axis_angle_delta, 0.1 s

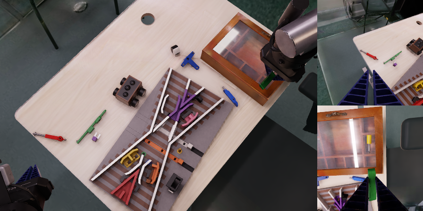R 367 -536 142, 9 -15 -98, -95 -31 -4, 17. L 436 152 182, 75 -25 -61, -20 -97 14, 11. Camera 169 -56 1024, 29 -16 -94, -48 -88 0

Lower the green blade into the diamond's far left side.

right position: 0.7 2.9 2.2; rotation: 0.75 0.03 -0.66 6.9; gripper: 0.0
left position: -0.3 -3.3 2.3; rotation: -0.83 0.38 -0.40 3.8; gripper: 2.8
